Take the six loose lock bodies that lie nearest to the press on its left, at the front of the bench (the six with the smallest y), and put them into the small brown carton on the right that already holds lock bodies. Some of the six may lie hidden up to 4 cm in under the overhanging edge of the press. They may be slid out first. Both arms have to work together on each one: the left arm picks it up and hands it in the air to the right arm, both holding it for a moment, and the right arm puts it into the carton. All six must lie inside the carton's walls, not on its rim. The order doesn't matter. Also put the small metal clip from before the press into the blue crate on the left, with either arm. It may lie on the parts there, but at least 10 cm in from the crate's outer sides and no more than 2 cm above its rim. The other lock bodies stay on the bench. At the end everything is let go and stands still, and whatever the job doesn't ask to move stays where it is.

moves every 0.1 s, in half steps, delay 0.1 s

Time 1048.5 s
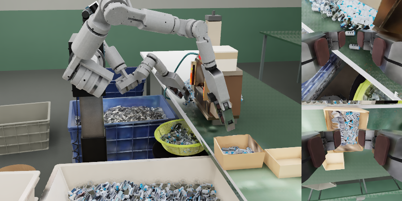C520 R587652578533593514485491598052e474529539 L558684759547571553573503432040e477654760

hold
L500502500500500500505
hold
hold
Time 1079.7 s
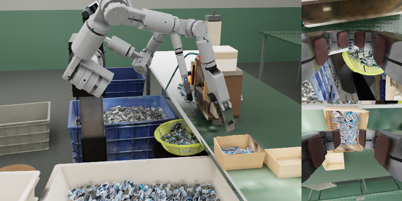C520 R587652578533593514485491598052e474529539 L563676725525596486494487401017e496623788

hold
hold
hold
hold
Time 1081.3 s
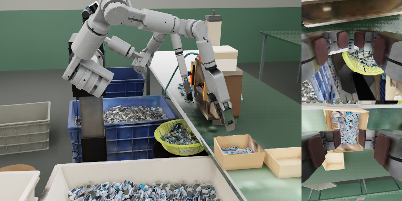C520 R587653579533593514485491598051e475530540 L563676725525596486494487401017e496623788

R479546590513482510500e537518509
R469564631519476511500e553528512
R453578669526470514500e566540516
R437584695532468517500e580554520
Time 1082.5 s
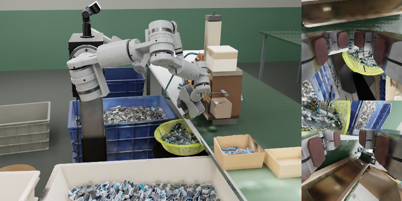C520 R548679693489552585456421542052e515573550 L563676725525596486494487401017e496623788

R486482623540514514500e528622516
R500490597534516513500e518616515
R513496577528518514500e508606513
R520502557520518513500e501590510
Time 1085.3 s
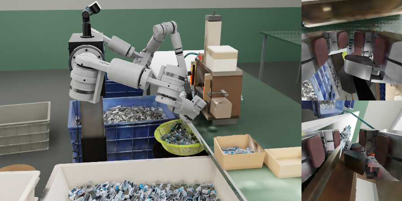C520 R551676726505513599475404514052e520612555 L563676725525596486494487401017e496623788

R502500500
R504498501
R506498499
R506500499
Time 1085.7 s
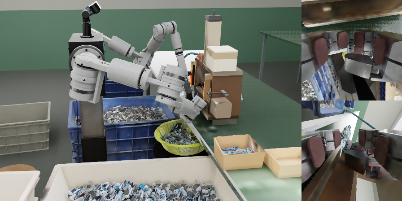C520 R552676726505513599475404514051e521612555 L563676725525596486494487401017e496623788

R504498501
R504498501
R504498501
R504500501
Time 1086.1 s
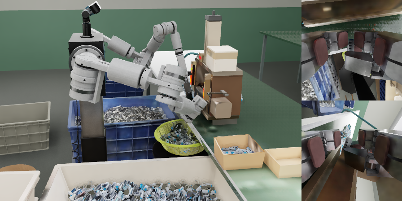C520 R553676726505513599475404514052e521612556 L563676725525596486494487401017e496623788

R504500501
R504498501
R504498501500500500492
R502500500500500500489
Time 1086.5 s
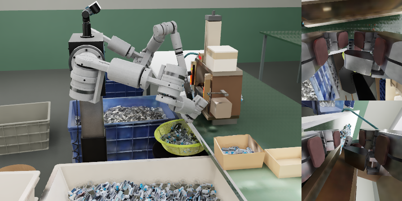C520 R554675726505513599475404514047e521612556 L563676725525596486494487401017e496623788

R500500500500500500489
R500500500500500500493
R500500502500500500496
R500500502500500500491
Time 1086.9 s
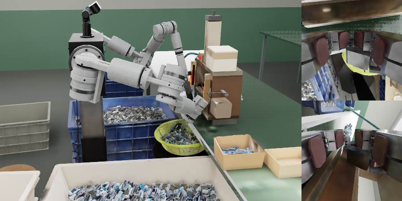C520 R555677726506514599475404515027e521611556 L564675724525596485494487401017e496623788

R500500502500500500496
R500500500500500500495
R500500502
hold
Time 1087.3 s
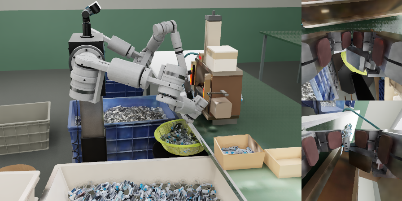C520 R555676726506514599475404515017e521612556 L564674723526596485494486401016e496622788

hold
hold
hold
hold
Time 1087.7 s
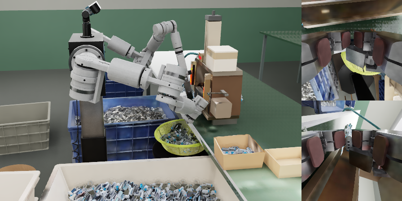C520 R555677726506514599475404515017e521612557 L564674724526596485494486401017e496622788

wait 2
L500500500500498500521
L500500500500498500521
L500500498500500500506
L500498500
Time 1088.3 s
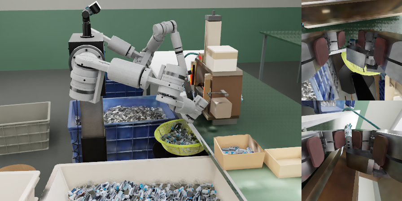C520 R555677726506514599475404515017e521612557 L564674724526596485494486401040e496622788

L500490502
L502484502
L500476502500500500507
L495472503
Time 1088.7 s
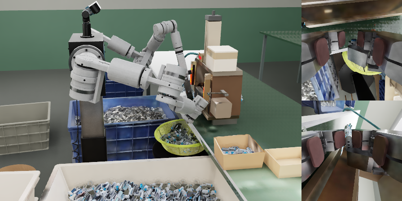C520 R555677726506514599475404515017e521612557 L563673725525596486495487401040e496621788

L495470503
L495472503
L495470503500500500507
L495472503
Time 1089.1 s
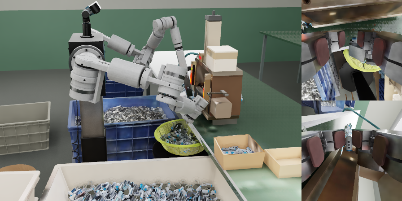C520 R555677726506514599475404515017e521612557 L562668726525596486495487401040e497618788

L498482502
L500492500
L500498500498498500506
hold
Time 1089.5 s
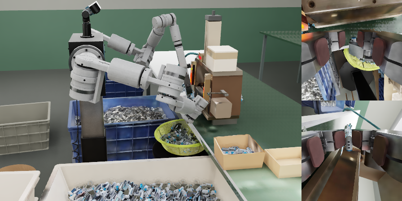C520 R555677726506514599475404515017e521612557 L562664726525596486495487401040e497616788

hold
L500500498500500500505
L500500500500500500506
hold
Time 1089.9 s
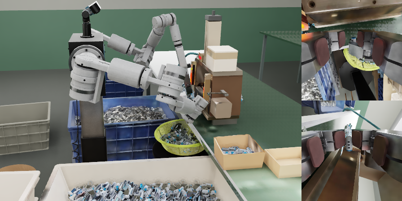C520 R555677726506514599475404515017e521612557 L562664726525596486495487401039e497616788

hold
L500500498500500500508
hold
hold
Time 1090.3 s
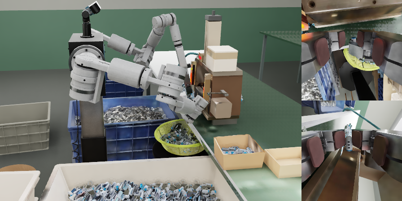C520 R555677726506514599475404515017e521612557 L562664726525596486495487401037e497616788

hold
L500500500500500500506
hold
hold
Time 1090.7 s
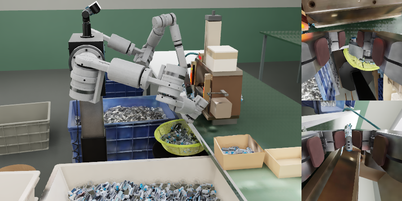C520 R555677726506514599475404515017e521612557 L562664726525596486495487401038e497616788

hold
L500500500500500500508
hold
hold
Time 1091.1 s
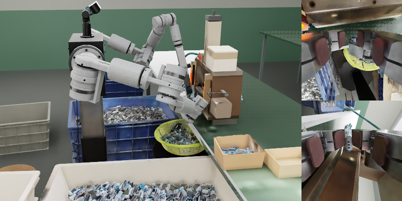C520 R555677726506514599475404515017e521612557 L562664726525596486495487401038e497616788

hold
L500500500500500500507
hold
hold
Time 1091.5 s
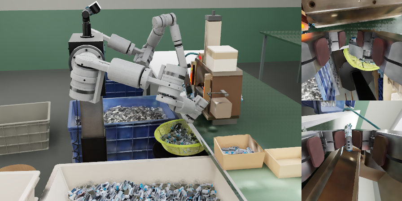C520 R555677726506514599475404515017e521612557 L562664726525596486495487401037e497616788

hold
L500500500500500500509
hold
hold
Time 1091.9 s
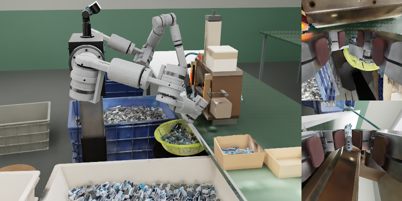C520 R555677726506514599475404515017e521612557 L562664726525596486495487401038e497616788

hold
L500500500500500500508
R498498498498498500500e502490500
R491496491494494497500e502474498
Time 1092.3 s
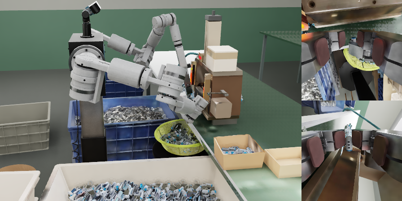C520 R555676726506514599475404515017e521611557 L562664726525596486495487401036e497616788

R483496481491490495500e503456496
R477498466487486492500e503438494 L500500500500500500505
R477500450481482489500e499420492
R482506429473482488500e494402487
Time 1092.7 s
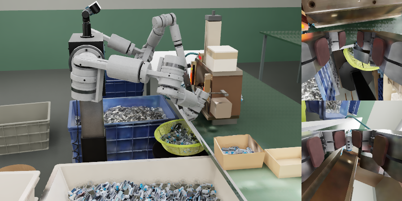C520 R550676721497522598469407520017e521600556 L562664726525596486495487401035e497616788

R493512408468484487500e486390486 L500500500500500500506
R509518384462486486500e476382484
R525520356456490485500e464378483
R547516329450496485500e452374481
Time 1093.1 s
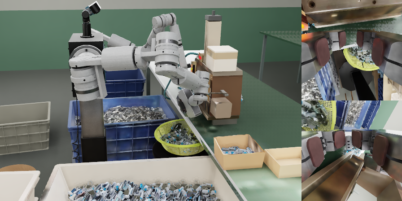C520 R549679699489547588459418539017e517577553 L562664726525596486495487401034e497616788

R567506306448504484500e440376479 L500500500500500500507
R580490287448510484500e429382477
R589472275448518484500e421392476
R594454269450526483500e415402475
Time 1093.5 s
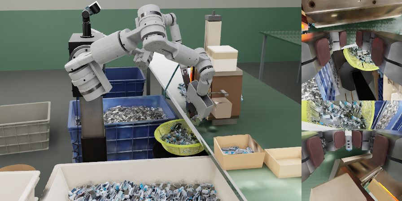C520 R563680656499578563455443569017e505553548 L562664726525596486495487401032e497616788

R588434268454530481500e409412475 L500500500500500500509
R580420281460532480500e410426477
R566416293466532481500e414440479
R549416317472530484500e424454483 L500500500500500500505
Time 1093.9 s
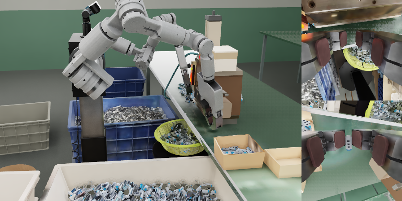C520 R580667608520592532469475592017e487536544 L562664726525596486495487401034e497616788

R536426352478526487500e438466485 L500500500500500500505
R523442394485520490500e455478489
R510464443493510493500e473488494
R503486480e488494498 L500500500500500500508
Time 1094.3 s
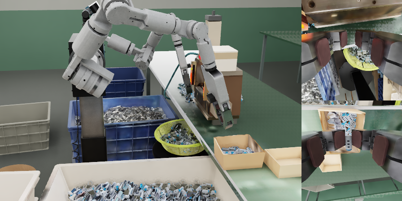C520 R587653580532593514484490598017e475529541 L562664726525596486495487401035e497616788

R501498496
hold
hold
L500500500500500500506
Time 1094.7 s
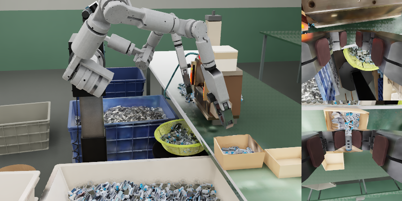C520 R587652578533593513484491598017e474528541 L562664726525596486495487401037e497616788

hold
hold
hold
L500500500500500500509
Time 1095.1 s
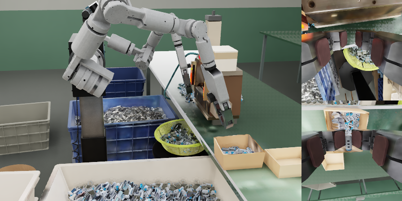C520 R587652578533593513484491598017e474528541 L562664726525596486495487401036e497616788

hold
hold
hold
L498500500500500500505
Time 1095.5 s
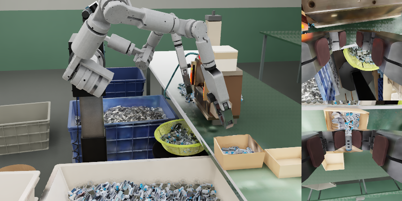C520 R587652578533593513484491598017e474528541 L562664726525596486495487401038e497616788

hold
hold
L500500500500500500506
hold
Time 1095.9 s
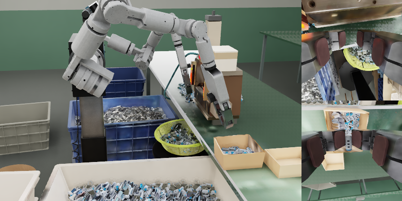C520 R587652578533593513484491598017e474528541 L562664726525596486495487401039e497616788

hold
R516532498e524510503
R551604495e569536512 L500500500500500500508
R562660493e601560517
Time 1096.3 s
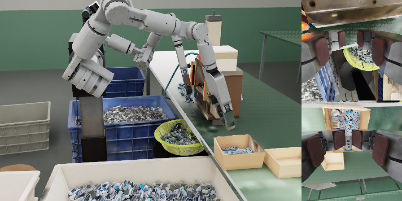C520 R591658578534593514484491598017e477530541 L562664726525596486495487401040e497616788

R538644491e583556512
R509570495e538528505
R500516500 L500500500500500500506
hold
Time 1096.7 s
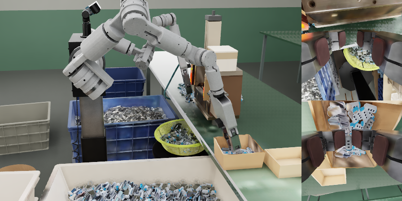C520 R596680577532594513484492598017e490538543 L562664726525596486495487401039e497616788

hold
hold
L500498500500500500506
hold
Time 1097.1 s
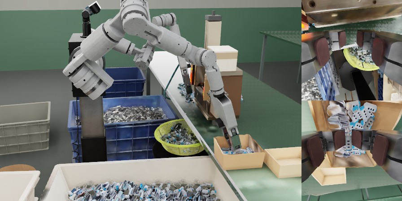C520 R596680577532594513484491598017e490538543 L562664727525596486495487401039e497616788

hold
hold
L500500500500500500508
hold
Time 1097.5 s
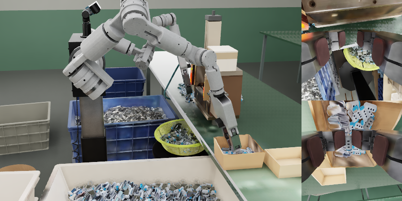C520 R596680577532594513485491598017e490538543 L562664727525596486495487401040e497616788

hold
hold
L500500500500500500506
hold
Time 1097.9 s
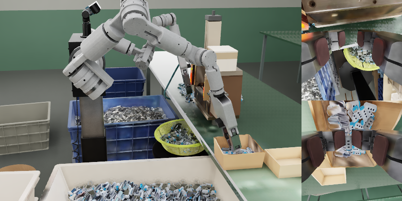C520 R596680577532594513485491598017e490538543 L562664727525596486495487401040e497616788

hold
L502500500500500500505
L500500500500500500505
hold
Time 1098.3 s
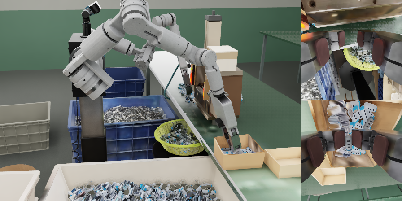C520 R596680577532594513485491598017e490538543 L562664727525596486495487401040e497616788

hold
R500500500500500500519 L502500500500500500505
R498500500500500500519
R498488500500500500506
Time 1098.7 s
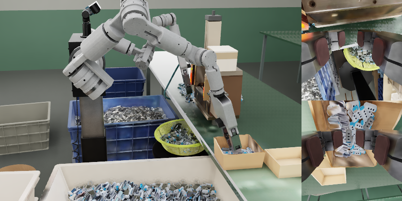C520 R596680577532594513485491598034e490538543 L562664727525596486495487401039e497616788

R496476499
R496470501 L500500500500500500508
R498474500
R498476500500500500518
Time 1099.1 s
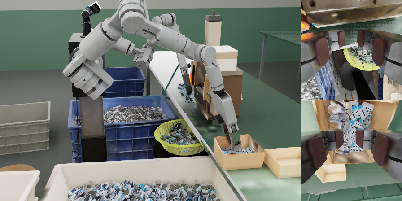C520 R596676577533594513485492598037e488537543 L562664727525596486495487401038e497616788

R496474499500500500517
R496472499500500500505 L500500500500500500507
R494470499
R496470501
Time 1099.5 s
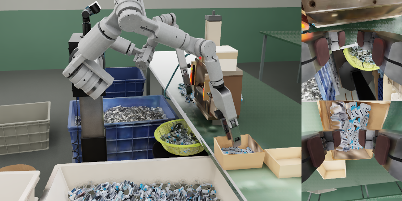C520 R595670577532594513485492599052e486535542 L562664727525596486495487401038e497616788

R496476501
R492478501 L500500500500500500507
R488478502
R486476502
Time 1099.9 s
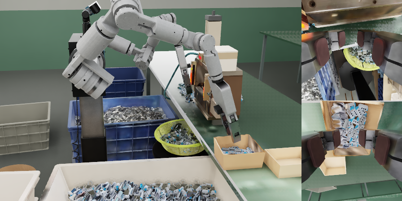C520 R594664577533594513485492599053e483533542 L562664727525596486495487401038e497616788

R486476502
R486474502 L500500500500500500508
R492484503
R492484503
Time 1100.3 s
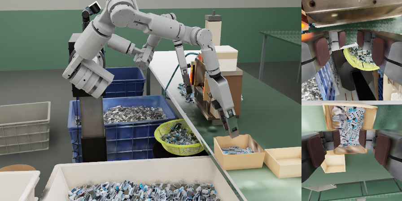C520 R592659577533593513485492598053e479531541 L562664727525596486495487401035e497616788

R486478502 L500500500500500500506
R486474502
R488476502
R485476504
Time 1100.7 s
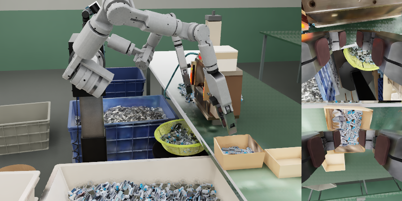C520 R589655577533593513485492598052e476529541 L562664727525596486495487401034e497616788

R490484503 L500500500500500500507
R498494502
hold
hold
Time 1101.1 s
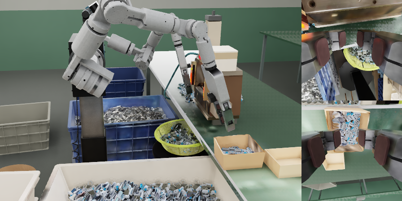C520 R587653578533593513485492598052e474528541 L562664727525596486495487401035e497616788

L500502500500500500507
hold
hold
hold
